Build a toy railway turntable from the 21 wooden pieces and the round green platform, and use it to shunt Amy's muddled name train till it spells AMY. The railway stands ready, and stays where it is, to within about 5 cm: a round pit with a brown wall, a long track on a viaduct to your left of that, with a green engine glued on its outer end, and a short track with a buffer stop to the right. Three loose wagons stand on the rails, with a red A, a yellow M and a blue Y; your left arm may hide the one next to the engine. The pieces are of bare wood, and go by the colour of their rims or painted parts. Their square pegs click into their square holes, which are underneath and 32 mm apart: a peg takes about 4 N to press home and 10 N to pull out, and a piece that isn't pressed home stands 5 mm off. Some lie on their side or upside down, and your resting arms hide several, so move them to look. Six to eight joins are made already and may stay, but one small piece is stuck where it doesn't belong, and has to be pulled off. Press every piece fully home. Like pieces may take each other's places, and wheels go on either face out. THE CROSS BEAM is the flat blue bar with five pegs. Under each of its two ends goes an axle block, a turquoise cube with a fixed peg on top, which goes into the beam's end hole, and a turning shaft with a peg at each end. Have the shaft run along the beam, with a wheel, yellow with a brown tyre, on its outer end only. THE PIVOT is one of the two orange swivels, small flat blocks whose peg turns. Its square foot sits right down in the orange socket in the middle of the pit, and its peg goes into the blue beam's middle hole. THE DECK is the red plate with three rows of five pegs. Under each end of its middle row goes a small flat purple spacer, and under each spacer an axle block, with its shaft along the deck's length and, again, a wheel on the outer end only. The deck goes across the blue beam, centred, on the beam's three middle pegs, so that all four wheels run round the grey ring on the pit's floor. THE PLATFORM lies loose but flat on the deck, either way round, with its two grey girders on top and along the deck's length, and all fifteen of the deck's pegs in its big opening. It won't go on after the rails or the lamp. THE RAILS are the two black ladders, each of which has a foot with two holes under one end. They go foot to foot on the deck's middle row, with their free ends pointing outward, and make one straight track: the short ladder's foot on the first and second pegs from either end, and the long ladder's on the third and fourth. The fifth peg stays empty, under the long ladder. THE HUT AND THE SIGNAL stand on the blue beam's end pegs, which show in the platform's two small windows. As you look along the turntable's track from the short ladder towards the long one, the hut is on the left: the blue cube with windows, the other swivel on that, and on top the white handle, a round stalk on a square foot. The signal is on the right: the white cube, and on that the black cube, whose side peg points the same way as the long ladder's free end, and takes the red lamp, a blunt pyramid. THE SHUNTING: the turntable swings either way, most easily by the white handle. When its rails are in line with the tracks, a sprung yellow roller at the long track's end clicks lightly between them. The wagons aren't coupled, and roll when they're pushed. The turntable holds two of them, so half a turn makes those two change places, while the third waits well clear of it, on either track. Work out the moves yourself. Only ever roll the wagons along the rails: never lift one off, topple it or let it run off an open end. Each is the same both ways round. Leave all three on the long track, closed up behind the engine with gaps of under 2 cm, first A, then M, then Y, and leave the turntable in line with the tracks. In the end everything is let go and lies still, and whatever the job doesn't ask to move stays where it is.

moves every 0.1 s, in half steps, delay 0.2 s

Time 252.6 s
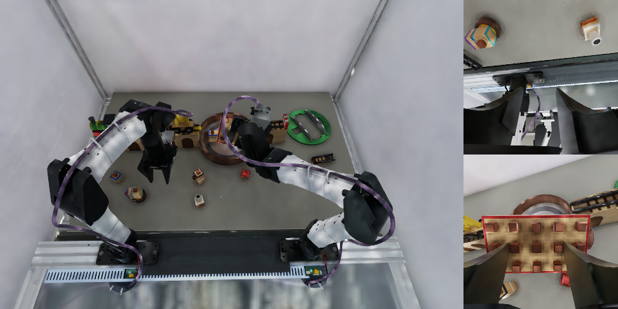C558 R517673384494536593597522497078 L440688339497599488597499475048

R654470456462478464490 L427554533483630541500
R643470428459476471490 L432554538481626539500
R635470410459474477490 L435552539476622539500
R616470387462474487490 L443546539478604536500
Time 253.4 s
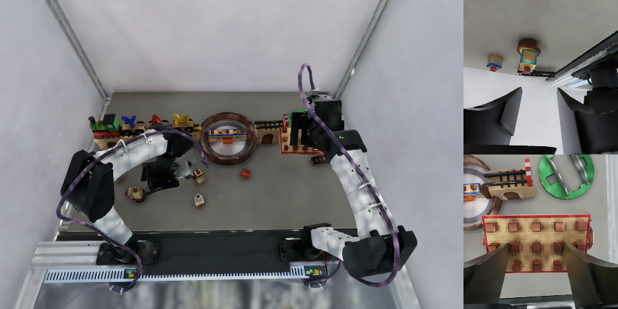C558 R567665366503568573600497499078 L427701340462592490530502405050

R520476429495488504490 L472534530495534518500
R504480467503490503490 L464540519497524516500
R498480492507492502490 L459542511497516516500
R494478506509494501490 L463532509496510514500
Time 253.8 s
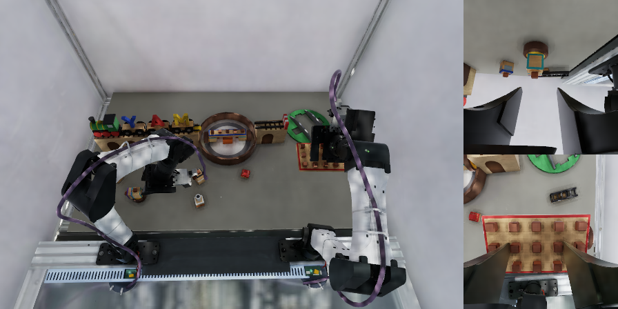C558 R574664352502573568600498500078 L425705341458590493516500401050

R493478511509494501490 L471518515500508513500
R495480510509496501490 L479508521502508512500
R495480512509496501490 L481506519502508512500
R495478512509496501490 L479504515500508513500
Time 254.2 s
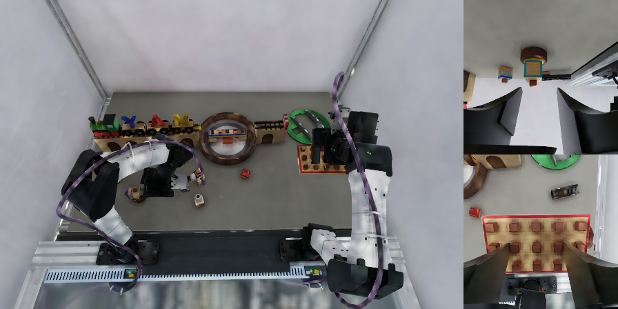C558 R574664351501573568600498501078 L423709341457590492514498401050

R495478512509496501490 L479504513500508513500
R495480512509496501490 L480504510499506511500
R497486509506498500490 L483502507499504509500
R500494508 L491500505500502506500
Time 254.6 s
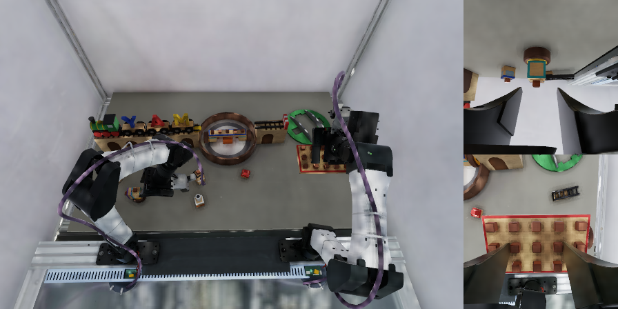C558 R573662352499572569600498503077 L422709342454589493512499401050

R500494508 L497498503
R500494508
R502496506
R501498504
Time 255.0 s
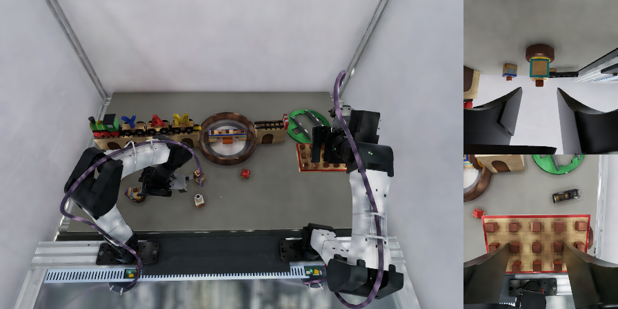C558 R573661352499571570600499503077 L420709343451587494511499401050

hold
hold
hold
hold
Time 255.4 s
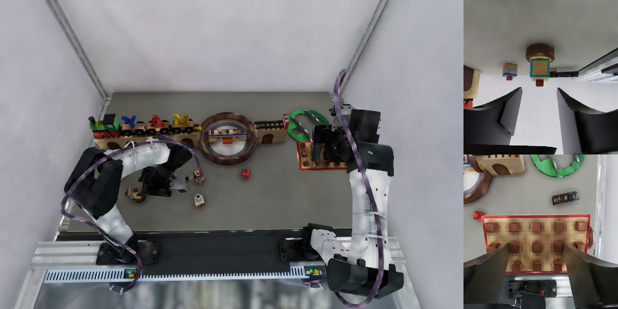C558 R573661353499570571600498503077 L420709343451587494511499401050

L497512505504502499500
L493526511506502498500
L486536510506504500500
L482538510504504501500
L486528509
L488526508
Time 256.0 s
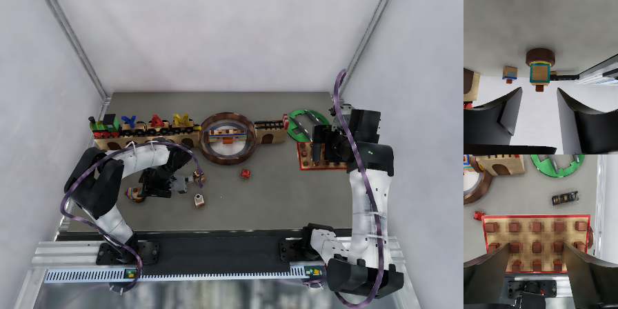C558 R573661353499570571600498503077 L419713343451587495510500401050

L488524508
L485524505
L487518506
L489516504
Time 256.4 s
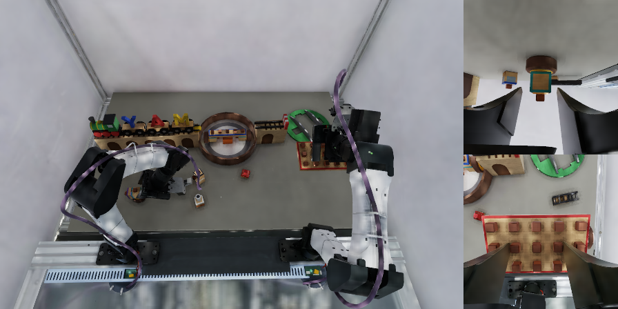C558 R573661353499570571600498503077 L417716343451587496510501400050

L490516503501502502500
L485518498
L487514500
L489510499499500503500
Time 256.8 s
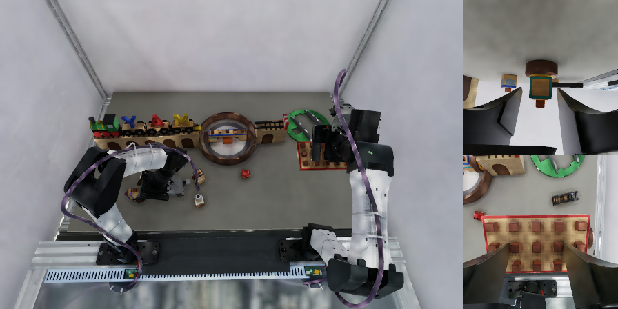C558 R573661353499570571600498503077 L416718343451587496510501400050

L494504500
L494504500499500503495
L494502500498500501495
L494502500
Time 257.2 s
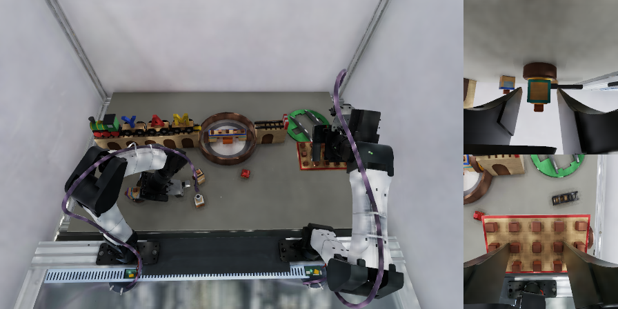C558 R573661353499570571600498503077 L415719342451587495510500400050

L494502500
L496502501
hold
L498502501501502502494
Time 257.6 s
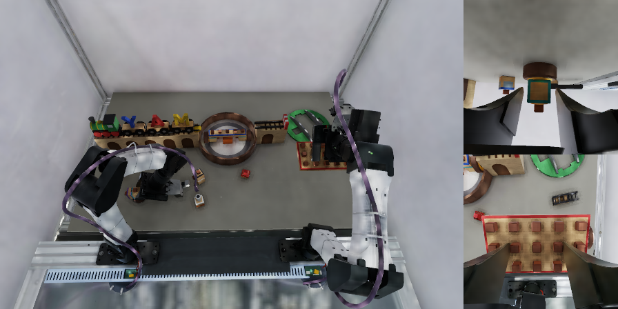C558 R573661353499570571600498503077 L415719342451587495510500401046

L498502501501500502494
L498502501501500502473
L500500500500500500477
L500500500502500499466
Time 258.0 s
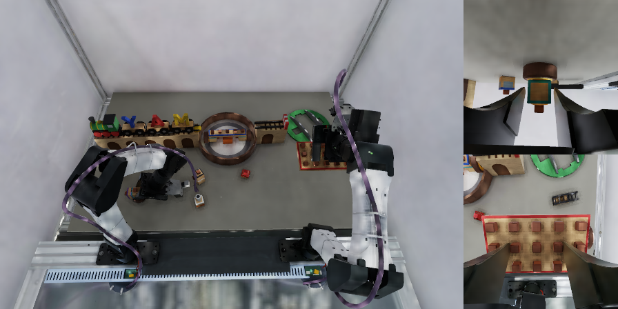C558 R573661353499570571600498503077 L415719342450587495510499400035

L500500500502500499469
L500500500502500499469
L502500499501500497469
hold
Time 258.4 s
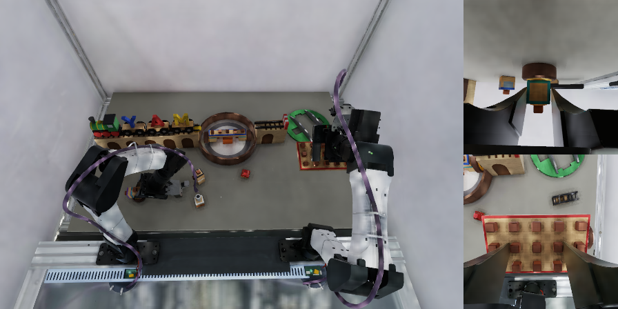C558 R573661353499570571600498503077 L415719342450586495510500400032

hold
R474486565521466479490 L498480494498500501490
R446468630543432457490 L496462489494500502490
R406472663554410445490 L498446486496496501490
R384478672560404444490 L501432483496492499490
R362490648563410447490 L513430481506464492490
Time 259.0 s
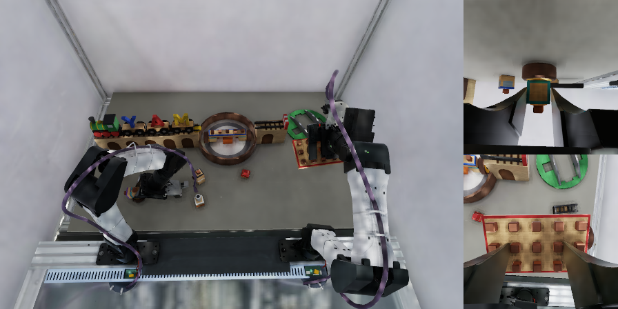C558 R567659363490563577596485525077 L414718342450586494509499400032

R349490622567412452490 L525436473512438484490
R332482592573414458490 L535444470516408478490
R324482575576418462490 L542452466519390475490
R316486547578420467490 L548456473517380474490
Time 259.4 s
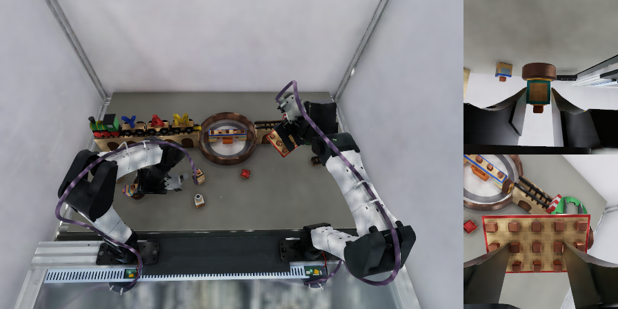C558 R546666380467552579569457558077 L416710342456590491528504404032

R313486525579422471490 L555462475515378474490
R314482495583424476490 L562464483509376476490
R316474473585426482490 L566468490506376477490
R324470446588428487490 L571470499499374477490
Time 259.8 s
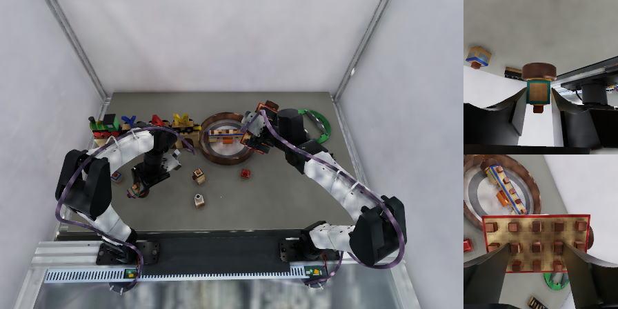C558 R519672382443540572533431564077 L421705341475596484574508433032

R329466427590430493490 L573474507495374476490
R344462404592432499490 L576470516490372476490
R354458388592434505490 L579468524488372476490
R371452368591436511490 L581462531484372476490
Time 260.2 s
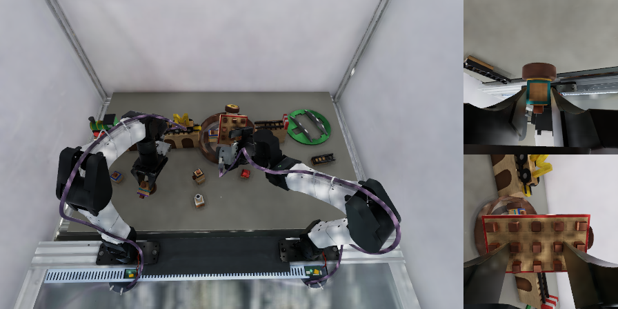C558 R493678371422526557504411546077 L428702344496598480599501483032

R384444356593438517490 L582458535482374474490
R403448344588440521490 L581452538477376472490
R418452337582442523490 L580448540475378472490
R443458369563454520490 L569448535475396474490
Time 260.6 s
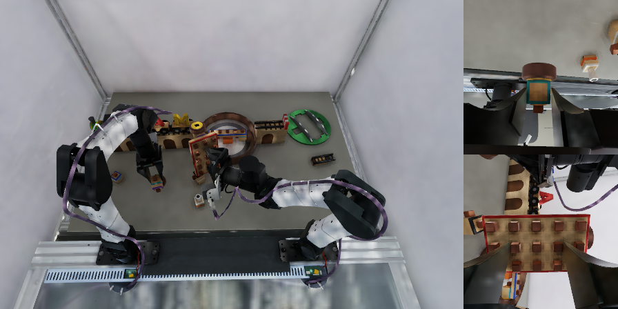C558 R475680350407512533492401513077 L437699348517597481592492539032

R462462403546466519490 L560450532478414475490
R478462436533478519490 L543460522486446481490
R485468450526484517490 L527468519494470487490
R488478462518488511490 L526474509501484489490
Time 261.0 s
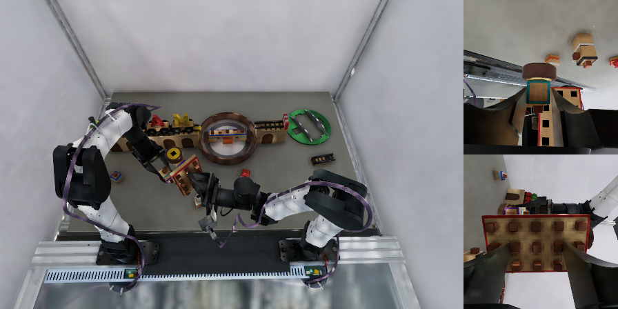C558 R467680333401503515495401489077 L443696352532593482567491574032

R492484473511490509490 L530478501503490491490
R497484484507494508490 L536480493503492491490
R498484488505494509490 L539482484503492491490
R498486488504496507490 L543482476501496491490
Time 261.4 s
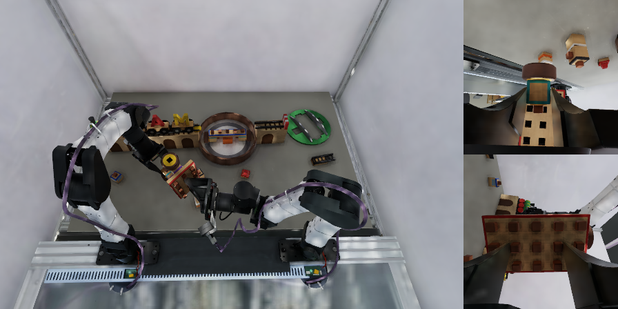C558 R466680330401501512497401484077 L444695352533593483563491577032

R498486488504496507490 L544484474501498489490
R498486488504496507490 L536482482501496489490
R498486488504496507490 L529484491499496490490
R497486490504496505490 L523482499501494491490
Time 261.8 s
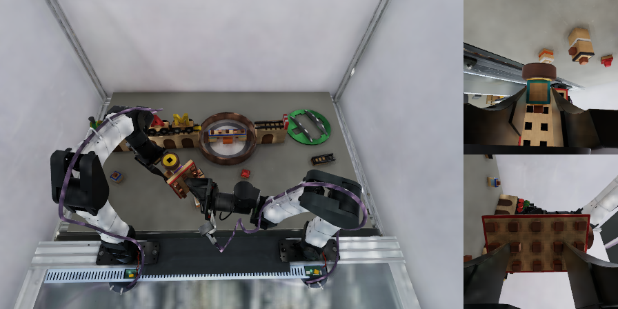C558 R466679330401501512498401484077 L447695348533593483564491576032

R498490492504496505490 L521482502501496491490
R499494496 L521482502501496491490
R499496498 L521482500501496491490
L519484500501498491490
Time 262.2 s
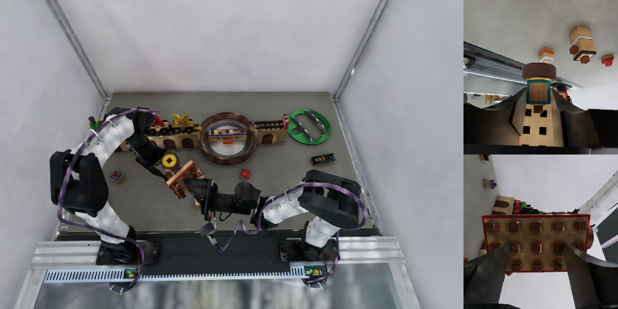C558 R466678329401498510501402482078 L448695348534593483563491577032

L513486502502498493490
L507492502
L503496503
L501496504
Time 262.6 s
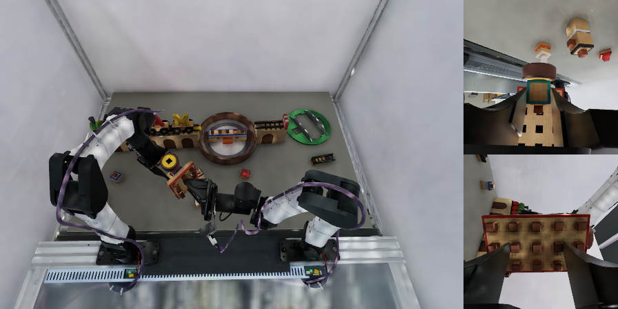C558 R466677328400497509501402482078 L450694347537591483562489578032

hold
L499498504
hold
hold
hold
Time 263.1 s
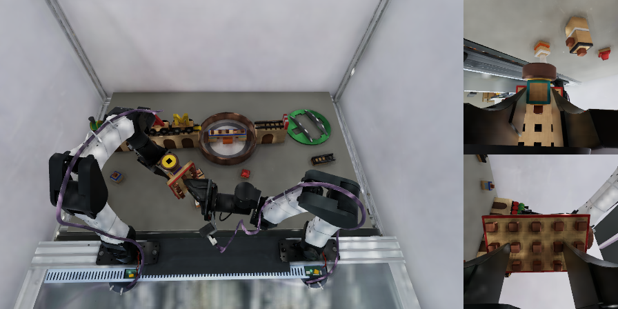C558 R466677328400497509501402482078 L450693348538591484561488578032

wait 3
R500502500
R500500500 L497500499
L503500497
L506500494500504500490
L512500490500506500490
L514500490500508500490
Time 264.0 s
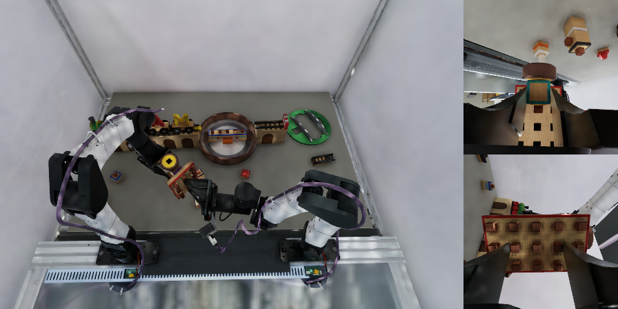C558 R466678328400497509501402482078 L451693348538591484562488578032

L514500490500508500490
L514502490500508500490
R500496500 L511500488497504499490
R500494500 L508500487
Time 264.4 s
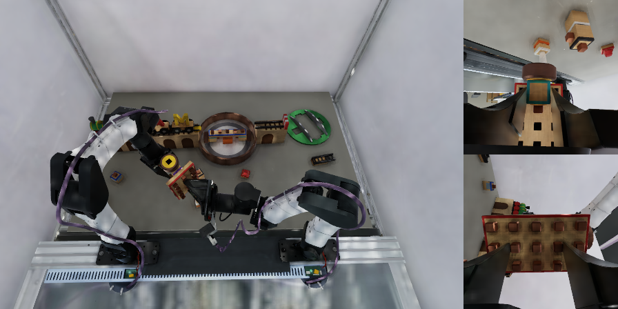C558 R466678328400498509500402482078 L453693346537591483565488575032

R500494500 L505498488495498497490
R500494500 L504498486495498497490
R500492500 L507496481492500496490
R500494500 L508496479490500495490
R500494500 L509494476490500495490
R500494500 L511494474487500493490
R500494500 L508496479491500497490
R500494500 L505498484493498498490
R500494500 L503500491497498499490
R500494500 L501502496500498500490
R500494500 L501504496
R500496500 L502504493
L500504494
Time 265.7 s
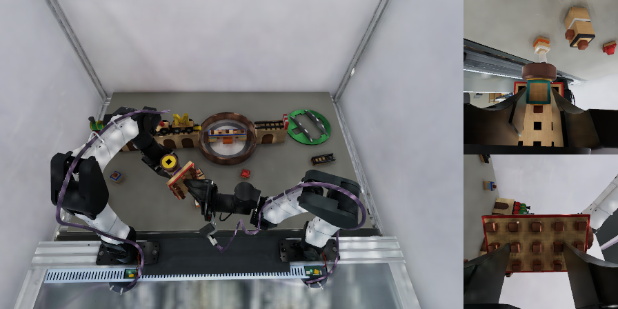C558 R466678328400498509500402482078 L454693346537591483566487574032

L500504494
L500504492
L500504492
L500504492
L500504492
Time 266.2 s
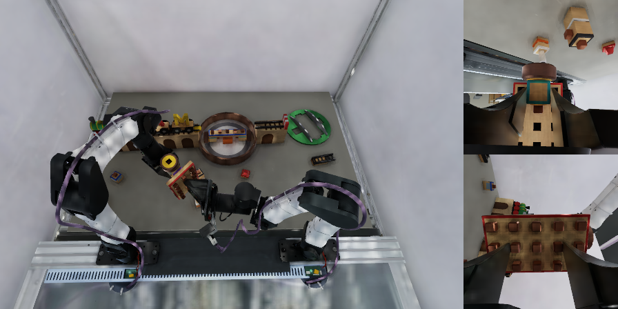C558 R466678328400498509500402482078 L454693346537591484565486574032

L500504492
L500504492
L500502494
L500502494
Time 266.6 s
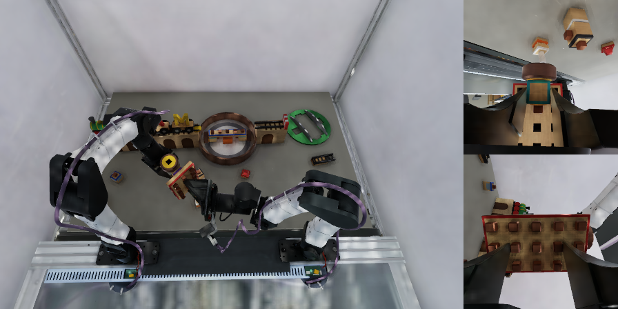C558 R466678328400498509500402482078 L454693346537591484565486575032

L500500494
L500500494
L501500496
L501500496
L501500496
L501500496
L501500496
L501500496
L501500496
L494500500498496501490
L489500505498494501490
L484500509498492501490
L481500512500490500490
L478500517502490499490
R498506501 L483502518504492501490
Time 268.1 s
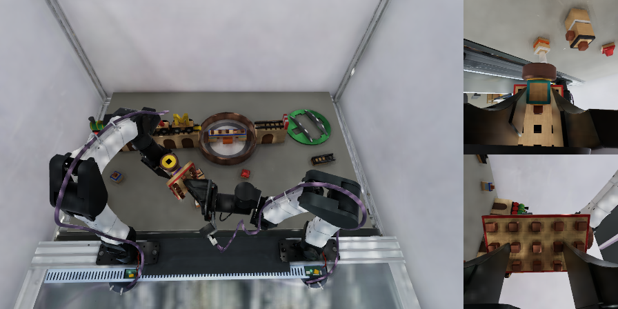C558 R466677328400496509502402482078 L453693346537591483564488576032

R498506501 L485502519506494500490
R498510501 L488504521507496502490
R497512499 L489504518507498502490
R498512501 L488506516509498501490
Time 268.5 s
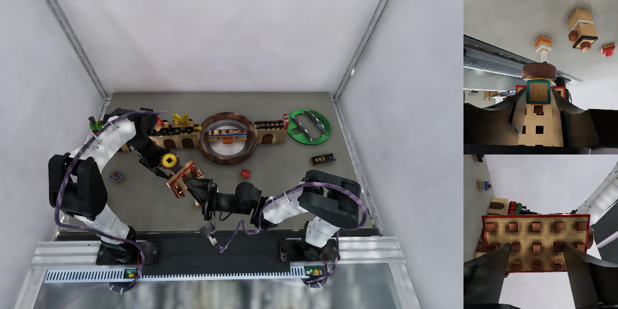C558 R466676328401495509503402481078 L452693345538591482562489578032

R498512501 L490506514509498501490
R497510499 L489506512509500501490
R497510499 L492502515509500501490
R498508501 L493500517511500501490
R498504501 L493500517511500501490
L493500517511500501490
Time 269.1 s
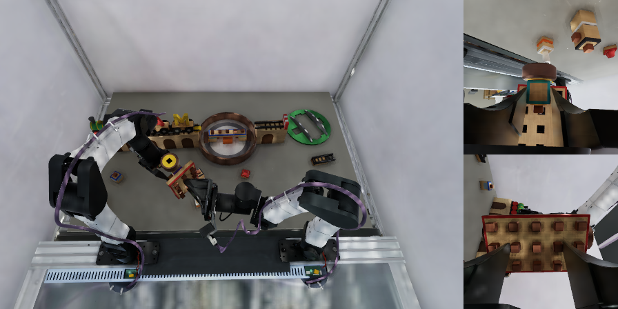C558 R466677328400497509501402482078 L452693344538590481562490578032

L493500517511500501490
L493500517511500501490
L495500516511500501490
L496500514509502501490
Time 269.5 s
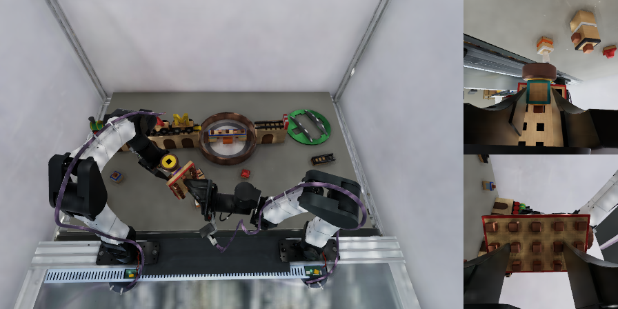C558 R466678328400498509501402482078 L451693345538591482561490578032

L499500509507502502490
L497500505
L497500503
hold
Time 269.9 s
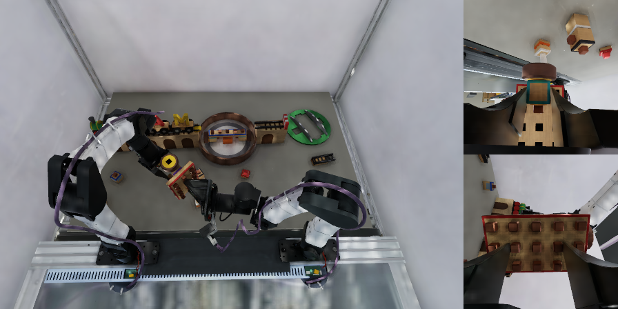C558 R466678328400498509500402482078 L451694346538591484562487578032

hold
hold
hold
hold
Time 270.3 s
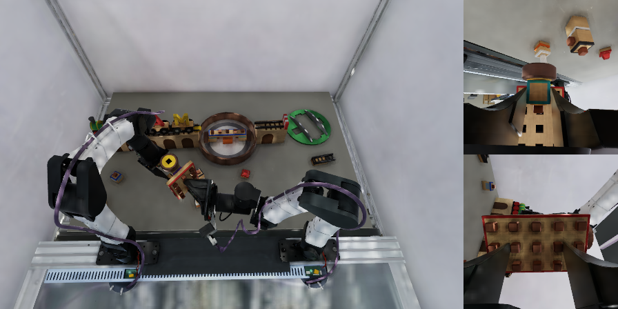C558 R465678328400498509501402482078 L451694347538591485562487577032

R500500500
L499500498
L505500494500502500490
L508500493500504500490
L514502490500506500490
L515502489500508500490
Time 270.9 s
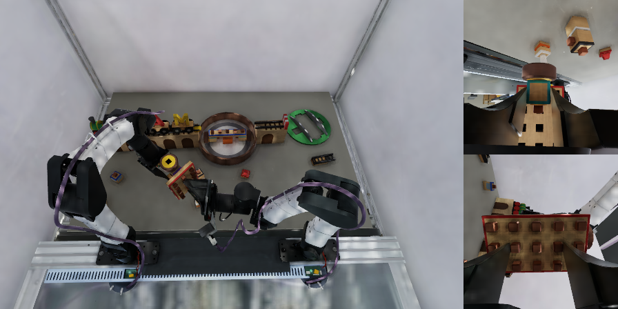C558 R465678328400498509500402482078 L451693346538592485562487577032

L518502484497506499490
L516500483495504497490
L512500484495502497490
L510500484492500496490
L512500479491502497490
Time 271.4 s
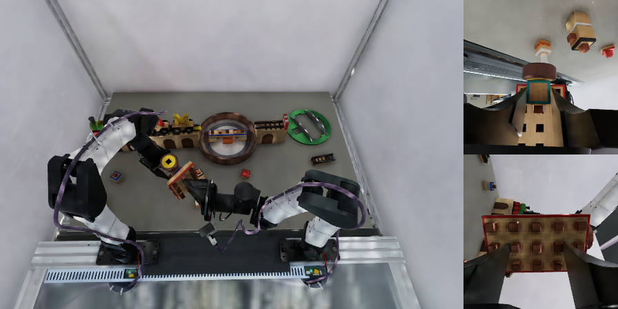C558 R465678328400498509500402482078 L452693346537592485564487576032

L515498474488502495490
L516498472487502493490
L516496472487502493490
L512500477490500495490
L507502483493500498490
L505504488496500499490
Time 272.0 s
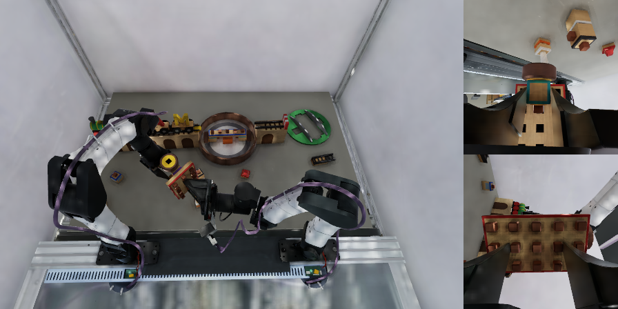C558 R465678328400497509501402482078 L452693345538591484564486576032

L505506494498498501490
L505508494
L505508494
L504508492
L504508492
L504508492
L502506493
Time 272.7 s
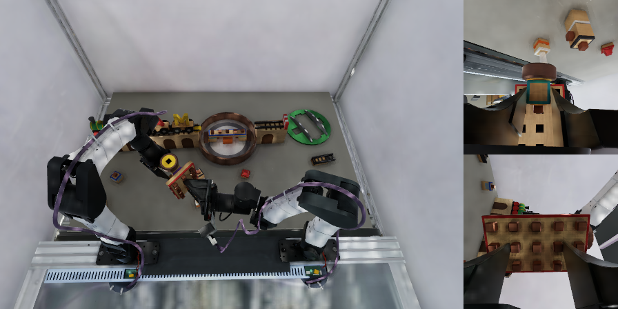C558 R465678328400497509501402482078 L453693346538591485564486575032

L502504493
L502502493
L505500494
L505498494
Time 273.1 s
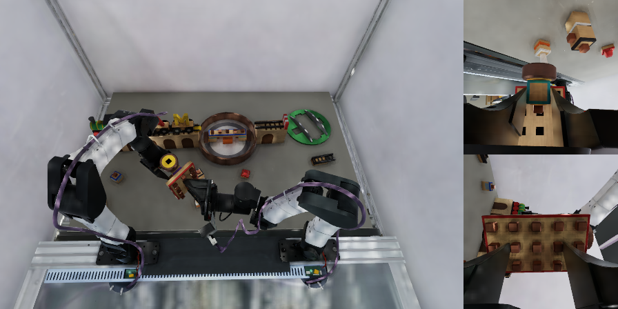C558 R465678328400497509501402482078 L452694345537592485564486576032

L503498495
L503498495
L503498495
L503498495
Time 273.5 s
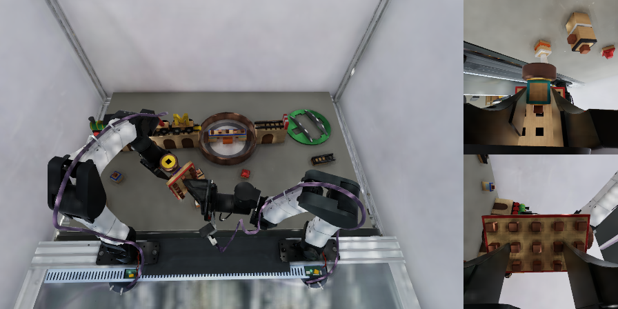C558 R465678328400497509501402482078 L452694345537592485563487576032

L503498495
L503498495
L496498501497498499490
L489498505500494500490
L484498509500492500490
L481500512500490500490
L477500513500488500490
L478500515500490500490
L479500515503492501490
L485500513503494501490
L489498512
L489496512
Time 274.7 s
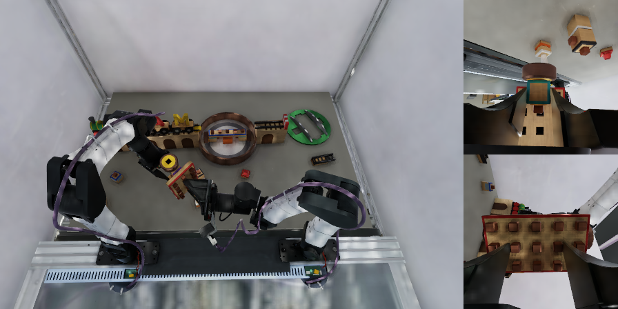C558 R465678328400497509501402482078 L451694346538591485561487578032

L491494511
L491492511
L492492513
L492492513504496501490
L490494516505496503490
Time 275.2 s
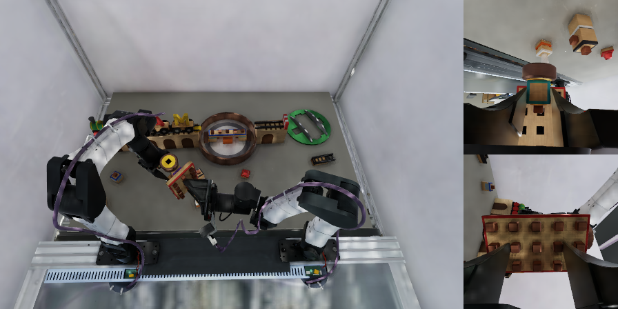C558 R465678328400497509501402482078 L451694345538591484561488578032

L490494516507496502490
L491494518507496502490
L491494518507496502490
L491494518507498502490
L492494515507498502490
L492496513
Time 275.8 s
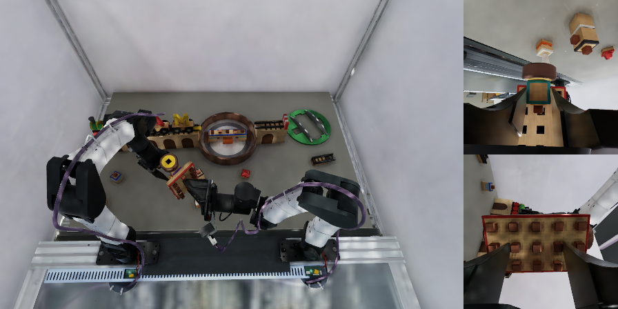C558 R465678328400497509501402482078 L451694345538591484561488578032

L494500508
L495502506
L497502505
L499502503
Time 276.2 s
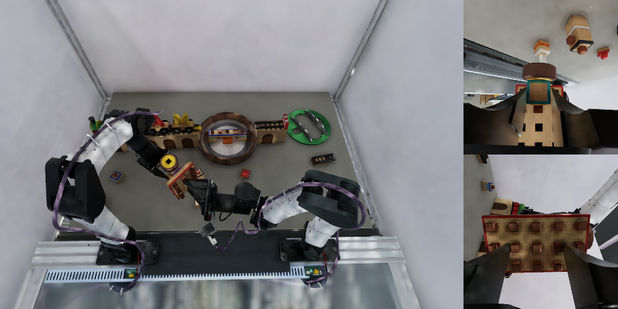C558 R465678328400497509501402482078 L450693346538592486560487579032

hold
hold
hold
hold
